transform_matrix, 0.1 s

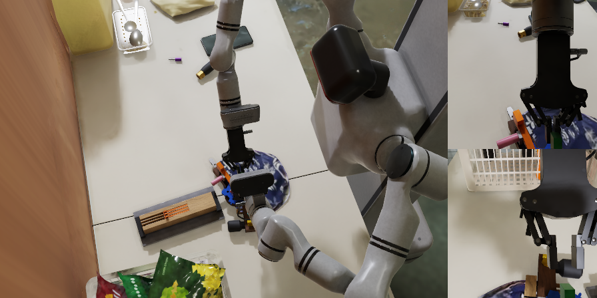R 271 -13 102, 0 71 -71, 100 0 0, 6. L 270 40 145, 0 -71 -71, -100 0 0, 21. Camera 436 542 1385, -9 -44 -89, -98 21 0
right matrix: 0.003 1.000 -0.002 0.271 0.709 0.000 0.706 -0.013 0.706 -0.004 -0.709 0.102; gripper: 0.006
left matrix: 0.005 -1.000 -0.001 0.270 -0.708 -0.003 -0.706 0.040 0.706 0.004 -0.708 0.145; gripper: 0.021

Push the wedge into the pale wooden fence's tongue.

right matrix: 0.001 1.000 -0.004 0.271 0.708 0.002 0.706 -0.013 0.706 -0.004 -0.708 0.102; gripper: 0.000
left matrix: 0.000 -1.000 0.001 0.271 -0.710 -0.001 -0.704 0.029 0.704 -0.001 -0.710 0.138
